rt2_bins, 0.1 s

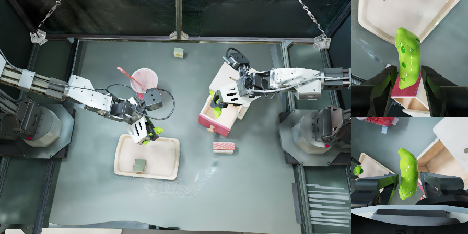R 56 -134 173, 13 54 -83, 35 -81 -47, 33. L -23 69 117, -2 -53 -85, 89 38 -26, 31. Camera -317 -21 955, 38 2 -92, 3 -100 -1

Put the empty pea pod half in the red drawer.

0 129 125 125 118 128 130 255 126 128 124 138 124 119 255
